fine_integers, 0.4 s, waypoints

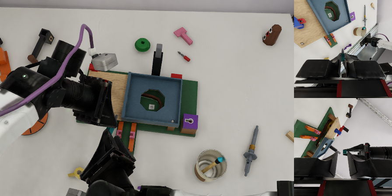R 218 78 177, 81 41 -41, 12 56 82, 36. L 258 76 192, 15 -64 -75, -42 -73 54, 12. Camera -12 22 863, 44 -4 -90, -1 -100 4
21754,7770,17657,6717,20315,9867,3550,25795,7614,19231,24132,-4674,3786,1222

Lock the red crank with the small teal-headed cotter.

21960,7995,18092,6764,20244,10092,3700,25677,7533,19260,24101,-4687,3653,0
